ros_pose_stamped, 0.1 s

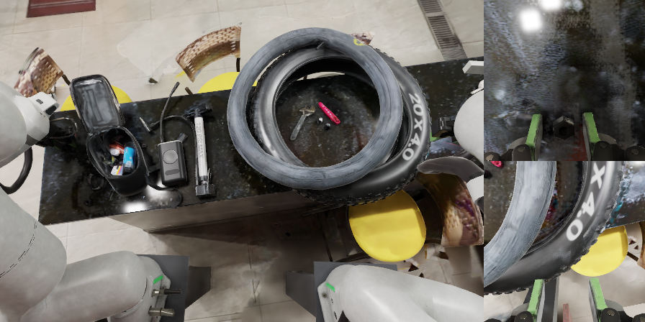R 356 -452 295, 17 0 -99, -1 -100 0, 44. L 418 613 11, 0 0 -100, 24 -97 0, 42. Camera 67 -5 907, 33 3 -94, 4 -100 -1
right_pose: {position: {x: 0.3558, y: -0.4522, z: 0.2948}, orientation: {x: 0.996, y: -0.004, z: 0.084, w: 0.001}}
right_gripper: {position: 0.0444}
left_pose: {position: {x: 0.4181, y: 0.6131, z: 0.0111}, orientation: {x: -0.993, y: -0.121, z: 0.000, w: 0.002}}
left_gripper: {position: 0.0416}

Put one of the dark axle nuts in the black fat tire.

right_pose: {position: {x: 0.3559, y: -0.4523, z: 0.2948}, orientation: {x: 0.996, y: -0.004, z: 0.084, w: 0.001}}
right_gripper: {position: 0.0442}
left_pose: {position: {x: 0.4179, y: 0.6128, z: 0.0110}, orientation: {x: -0.993, y: -0.121, z: 0.000, w: 0.002}}
left_gripper: {position: 0.0369}
